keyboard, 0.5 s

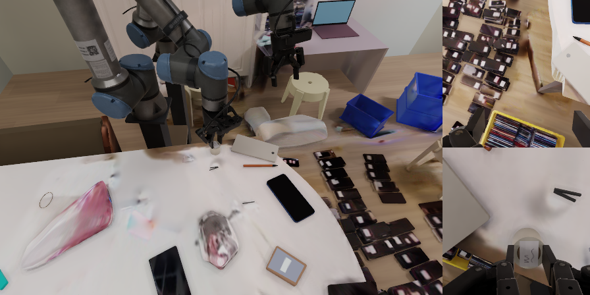R -18 638 564, 0 100 0, -82 0 -57, 31. L 225 498 714, 19 91 -37, -89 0 -46, 87. Camera 687, 0 76 65, 100 0 0

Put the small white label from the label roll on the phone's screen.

R> x31
